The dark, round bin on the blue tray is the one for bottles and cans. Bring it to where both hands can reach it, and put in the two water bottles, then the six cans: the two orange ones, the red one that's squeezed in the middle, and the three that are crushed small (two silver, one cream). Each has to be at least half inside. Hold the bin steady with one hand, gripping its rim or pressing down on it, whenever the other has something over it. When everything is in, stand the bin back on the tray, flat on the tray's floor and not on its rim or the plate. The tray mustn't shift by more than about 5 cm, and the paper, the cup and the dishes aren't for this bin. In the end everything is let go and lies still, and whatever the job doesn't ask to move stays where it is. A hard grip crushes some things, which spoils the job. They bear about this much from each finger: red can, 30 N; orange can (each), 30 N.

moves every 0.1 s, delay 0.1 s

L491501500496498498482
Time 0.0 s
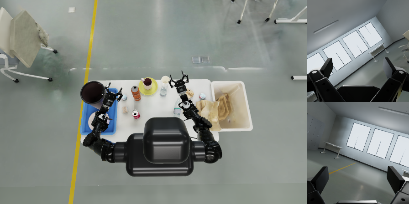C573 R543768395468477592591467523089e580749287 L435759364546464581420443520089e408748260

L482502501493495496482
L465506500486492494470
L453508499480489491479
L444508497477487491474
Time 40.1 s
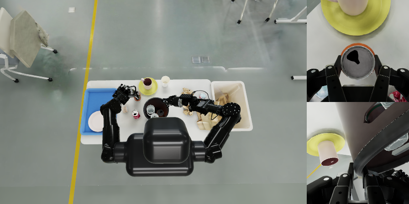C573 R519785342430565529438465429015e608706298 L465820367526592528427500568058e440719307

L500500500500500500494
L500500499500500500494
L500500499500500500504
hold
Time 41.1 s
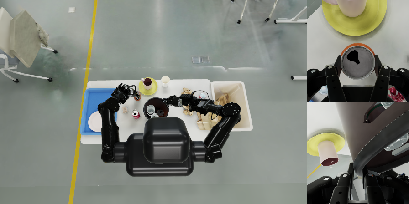C573 R519785342430565529438465429015e608706298 L466813366526593526428501569058e438711308

L517426498503511501500
L519426495503512501500
L524428490504514501500
L526429488504514501500
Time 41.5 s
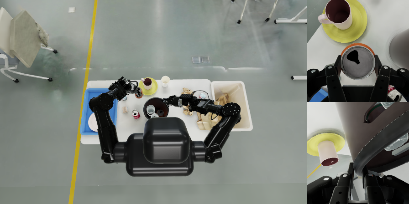C573 R519785342430565529438465429015e608706298 L473786363529593524440498580058e435689306

L530433480504515501500
L532435477504515501500
L536443467503516500500
L538450462502516500500
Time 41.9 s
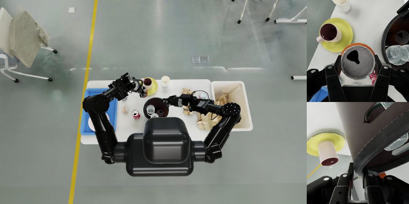C573 R519785342430565529438465429015e608706298 L486761353533592521458495591058e436671299

L541464454500517500500
L543473450500518499500e520473481
L541489448498517499500e522480486
L538499452499516499500
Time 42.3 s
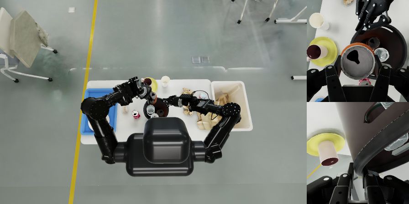C573 R519785342430565529438465429015e608706298 L502748335538592512480496598058e440660292

L529513464499512499500
L520522475500508499500
L510535488500503498500
L504544494500501496500
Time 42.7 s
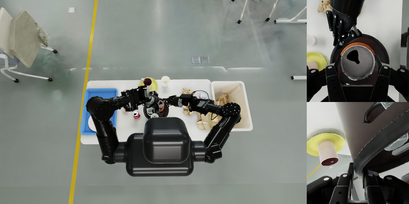C573 R519785342430565529438465429015e608706298 L514753323542590507495495600058e446660293

L503557497500500496500
L506566495500500496500
L507561492497501500500
L507552491494502504500
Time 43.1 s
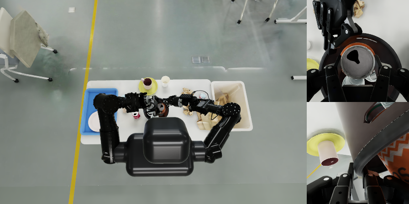C573 R519785342430565529438465429015e608706298 L516774323547588508494493600058e449672302

L508536495494503505500e513535514
L506528494493504506500e509531511
L504515496495502503515
L501507497498501501515
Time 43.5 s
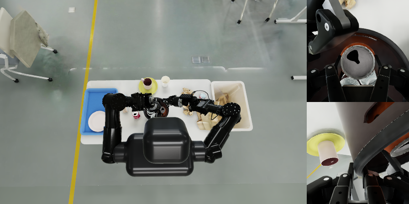C573 R519785342430565529438465429015e608706298 L518787322542591500498501600059e454684307

L500501498499500500511
hold
hold
hold
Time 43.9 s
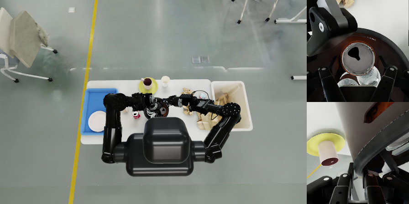C573 R519785342430565529438465429015e608706298 L518788321541591499498502600071e454685307

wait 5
L499486500
L497473500
L495457503501500500510
L493449503501500500510
L477461505502497500507e471472486
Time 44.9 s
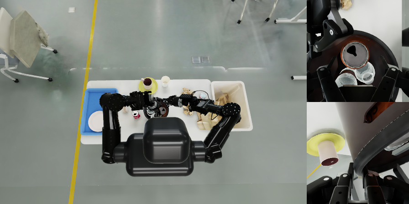C573 R519785342430565529438465429015e608706298 L517777320541591497499504600077e450678305

L460476506501494500500e461480486
L442497505500489500500
L435509505500487499500
L433522502500486499500
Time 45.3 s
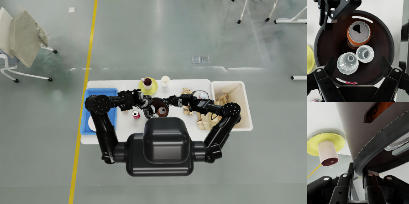C573 R519785342430565529438465429015e608706298 L499770321540592502489503599081e436671299

L436528501501485499500
L441538500501485500500
L445545500501485500500
L457552498500487500500
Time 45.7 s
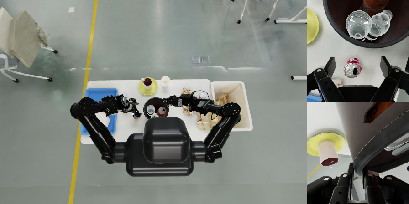C573 R519785342430565529438465429015e608706298 L474783322539591512470501595081e420677296

L466556498500488500500
L484549498500494500500e493541509
L497542496e501536510
L503523497
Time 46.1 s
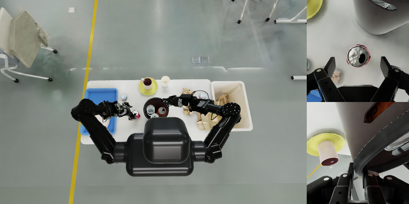C573 R519785342430565529438465429015e608706298 L464803323537591518458499591081e415690298

L501509497
hold
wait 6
L501511501
L502522501
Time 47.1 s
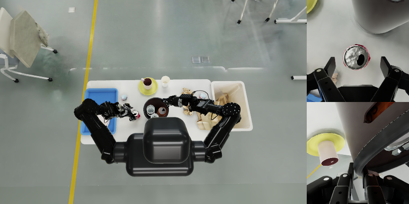C573 R519785342430565529438465429015e608706298 L464807323537591517458500591081e416695299

L503526498
L503524498
L502514498499500500494
L500505498499500500494
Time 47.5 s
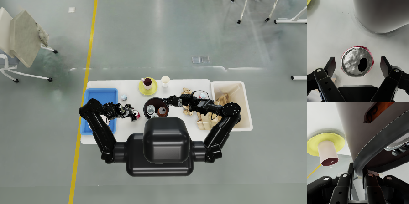C573 R519785342430565529438465429015e608706298 L465816323537591517458500591080e418702302

L500501499500500500488
L500500500500500500488
L500500499500500500488
L500500499500500500488
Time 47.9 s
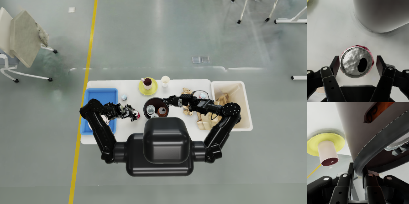C573 R519785342430565529438465429015e608706298 L465816323537591517458500591067e419703302

L500500499500500500488
L500500500500500500488
L500500500500500500488
L500500500500500500494
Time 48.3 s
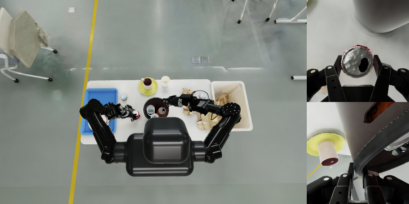C573 R519785342430565529438465429015e608706298 L465816323537591517458500591059e419703302

L500500500500500500494
L500500500500500500494
L500500500500500500504
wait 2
L500486500
L500472501
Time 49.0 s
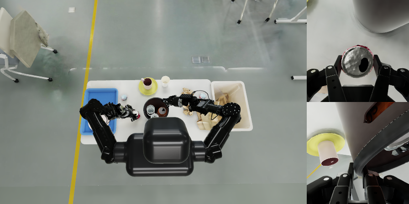C573 R519785342430565529438465429015e608706298 L465816323537591517458500591058e418701302

L502452515502502502500
L505439526503503504500
L511430534506505504500
L513430535506505505500
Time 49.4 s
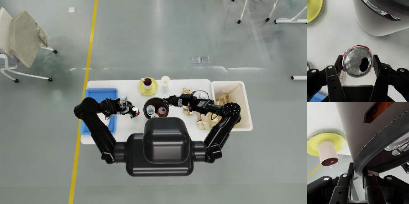C573 R519785342430565529438465429015e608706298 L467797327534593516461498592057e418688299

L517431533506505505500
L521431532507506505500e516463488
L528432526506506505500
L533434521505506505500
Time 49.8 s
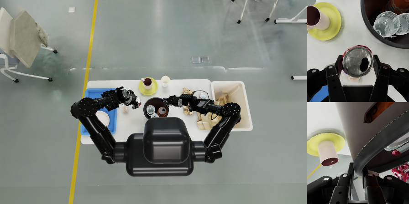C573 R519785342430565529438465429015e608706298 L473771338529594519468490594057e424672295

L545442509502507502500
L553450499500507499500
L557468488497507497500e544481496
L558482482494507496500e546487498
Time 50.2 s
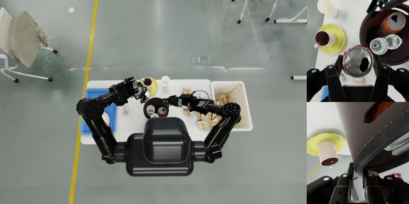C573 R519785342430565529438465429015e608706298 L492750340530594517476490597057e435662293

L549497483494507498504
L539507486495506498500
L521526491497504499500
L509538496499503499500
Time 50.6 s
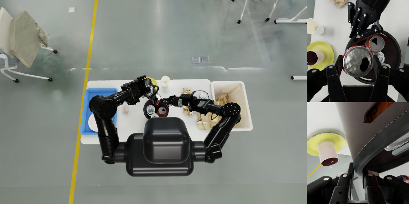C573 R519785342430565529438465429015e608706298 L510749335535593508484497599056e448662295

L504553498500504498500
L505562497500505496500e506535523
L501561494501504497500
L499552493503504497500
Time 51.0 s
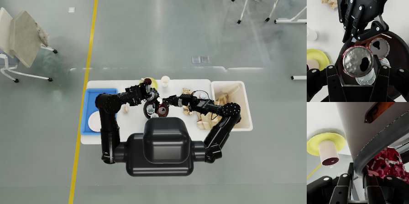C573 R519785342430565529438465430015e608706298 L512769334540592507490497599056e450672302

L498538493503504498500
L497528494502503500500e493522509
L499514496501501500514e494514505
L499506498500499500514
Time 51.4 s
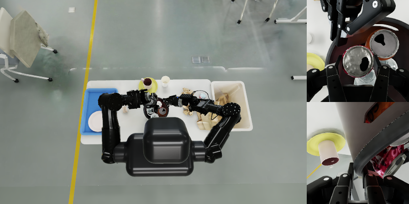C573 R519785342430565529438465430015e608706298 L512783332542590509496492600057e450681306

L499501500500499500511
hold
hold
hold
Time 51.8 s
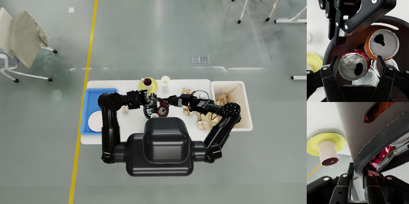C573 R519785342430565529438465429015e608706298 L512784332542590509495492600069e449681306

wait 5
L498486500
L497473499
L496457501501500500508
L495449501501500500508
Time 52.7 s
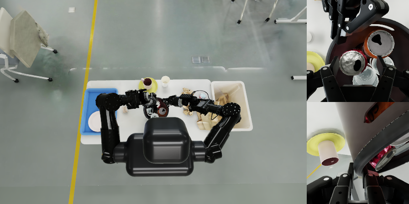C573 R519785342430565529438465429015e608706298 L510777331541591508495493600070e447677304

L483460510501491498506
L471476518501482496500
L457498523500474496500
L452509525500470495500
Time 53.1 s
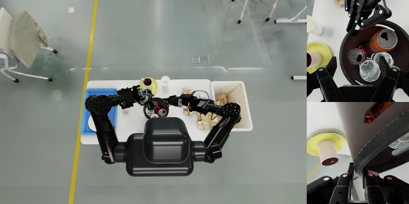C573 R519785342430565529438465429015e608706298 L502765335542589516477493597077e438670299

L448520523500468495500
L449525522500467495500
L449532519500467495500
L448537517500467496500e473531501
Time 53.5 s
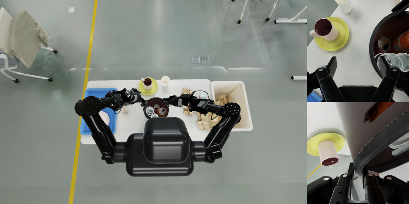C573 R519785342430565529438465429015e608706298 L482773345536586536436495577077e425675298

L448542514500467497500e477535503
L449545512500467497500
L450547510500467497500
L451548508501468498500
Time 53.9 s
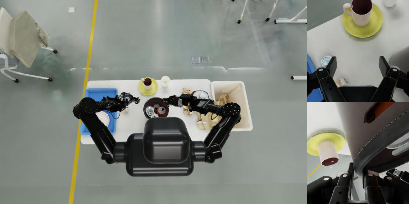C573 R519785342430565529438465429015e608706298 L461788352519584551408498538077e417688299

L453552506501468499500
L455555504501468499500e496555500
L463557503502473499500e498559496
L465561499501476499500
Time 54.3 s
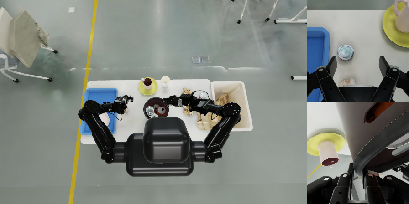C573 R519785342430565529438465429015e608706298 L442807357496581559400500493077e416706300

L481553498499487500500
L497542501
L505522502e504524494
L504508499e498512494
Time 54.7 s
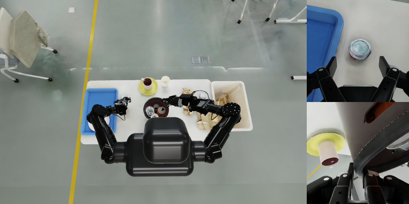C573 R519785342430565529438465429015e608706298 L435825358486580558403500477077e419722299

L499503498
L498501499
hold
hold
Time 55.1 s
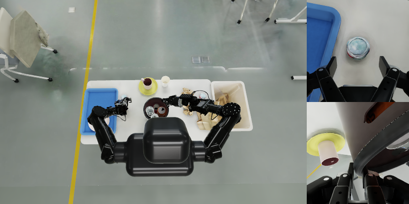C573 R519785342430565529438465429015e608706298 L435826358486581558403500477077e419726297

hold
L500509504503501500500
L499518508506501501500
L498529511505500501500
L499533514503500501500
L500527513e523533489
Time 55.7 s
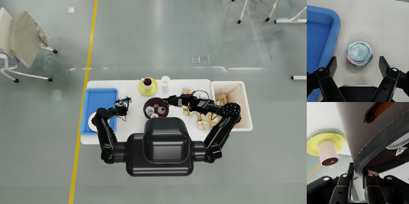C573 R519785342430565529438465429015e608706298 L433833363485576563403500477077e424733296

L503521509e520527489
L500513502499500499460
L501506499499500499460
L502501500500500500460
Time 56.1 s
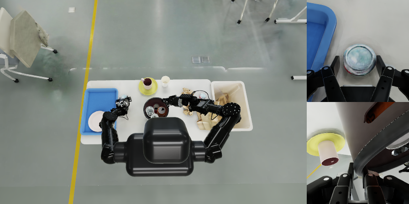C573 R519785342430565529438465429015e608706298 L433840366485576563403500477059e431741293

L501501500500500500460
L502501499500500500460
L501501499500500500460
hold
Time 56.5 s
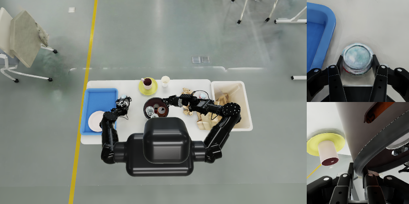C573 R519785342430565529438465429015e608706298 L433840367485576563403500477052e430741294

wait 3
L501488500
L502475500499501500490
L508454503499508501490
L514440504499514502490
L524435502499520502490
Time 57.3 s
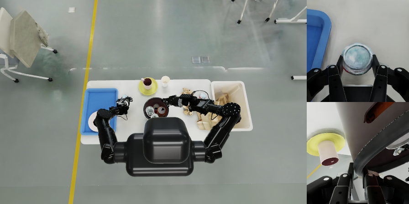C573 R519785342430565529438465429015e608706298 L438830364490578561401499486052e423731296

L529434501499523503490
L533436497500525503490e480453500
L535437496500526503490e485456497
L536441492500526503490
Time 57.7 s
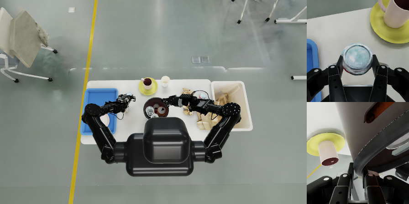C573 R519785342430565529438465429015e608706298 L452807361509581558402496521052e414712298

L539441491501527502490
L541443487501528503490
L542444486501528503490
L545448482502529503490
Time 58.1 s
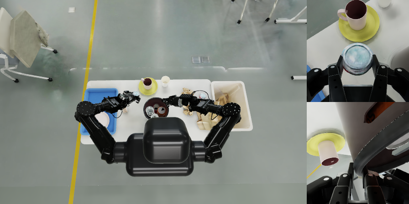C573 R519785342430565529438465429015e608706298 L469786354527583549418493558052e412697297

L546450480503530504490
L548459475502531505490
L551466472502532506490
L549480470503531508490e538470509
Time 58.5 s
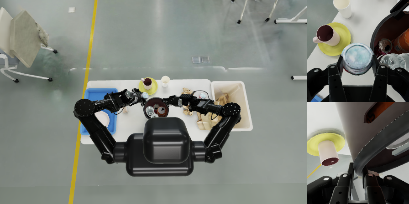C573 R519785342430565529438465429015e608706298 L488770343540585534451489586052e418685298

L546490471504530510490e547471510
L536503479507526512490
L527513487508522513490
L515529495510517516490e552496509
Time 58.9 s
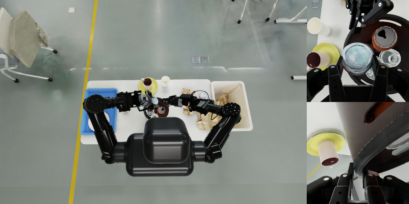C573 R519785342430565529438465429015e608706298 L504768333538589524490479597052e434677302

L509537502513515517490e558501507
L507540503511511513490
L508539503507507508490
L505534501504504504490
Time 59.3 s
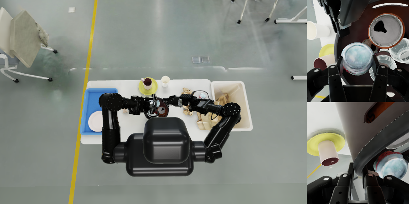C573 R519785342430565529438465429015e608706298 L507783334524592532512465593052e452680306

L505526500502503502490
L503513500501501501514e511507501
L502504501501500500510e507500499
L501498502501500500508
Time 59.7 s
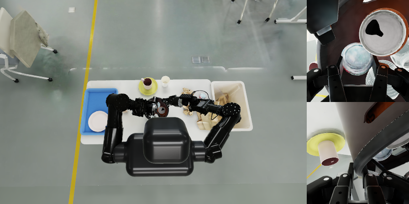C573 R519785342430565529438465429015e608706298 L508792334522592533516463592056e457686308

L500498502
L500498502
L500498502
L500498502
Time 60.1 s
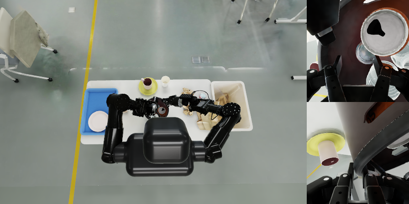C573 R519785342430565529438465429015e608706298 L509792334522592533516463591061e458686307

hold
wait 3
L498487499499499499500
L496474498497498498500
L497454498493494491500
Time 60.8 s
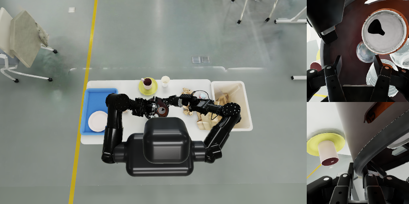C573 R519785342430565529438465429015e608706298 L508789333523592532515464592061e456683306

L497441498489490485500
L487448502489483482518
L478461504489478481518e448481482
L463481504491473483515e448492482
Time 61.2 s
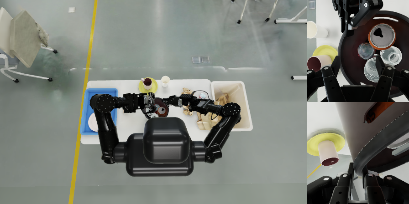C573 R519785342430565529438465429015e608706298 L505770332537590523492479597071e440673301

L454492506495470486506
L447507503496468489500
L445516501496467491500
L445525499496466493500
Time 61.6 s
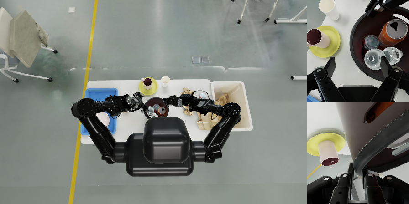C573 R519785342430565529438465429015e608706298 L487769333542584534450490586081e421673294

L446530498497466494500
L449537494497467496500
L451541491496466497500
L455547488496466498500e489537504
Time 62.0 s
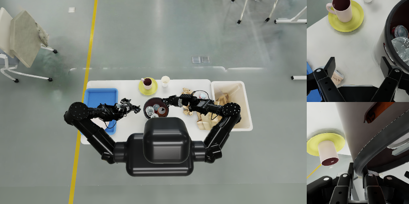C573 R519785342430565529438465429015e608706298 L465780334528582549415497552081e410683291

L456550486497467498500e495541508
L460555483498467499500
L462558482498467500500
L471563482498472500500
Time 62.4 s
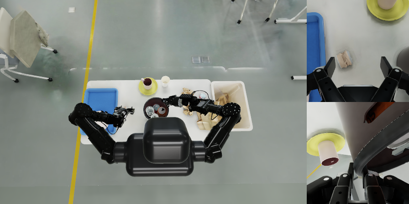C573 R519785342430565529438465429015e608706298 L448799331503582557400500505081e409698294

L474565484498475501500e518556508
L487555490498486500500e518544506
L500543497
L502523500
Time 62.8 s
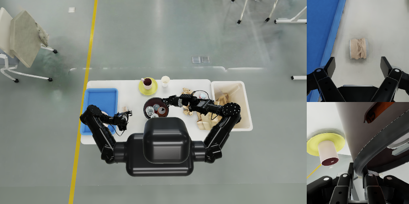C573 R519785342430565529438465429015e608706298 L439821328487582555403500477081e414716297

L502509497
L502501498
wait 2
L500510505
L498519511
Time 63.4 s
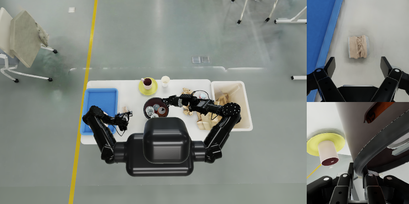C573 R519785342430565529438465429015e608706298 L439825329487583555403500477081e415721297

L496528515
L496532516
L497528513
L499521509e503521490
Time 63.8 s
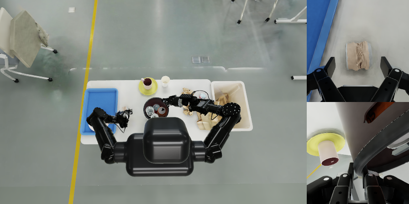C573 R519785342430565529438465429015e608706298 L437835335487582555403500477081e418728296

L500511503500501500460e499514491
L496506497499500501460
L498502497499500501460
L499500500500500500460
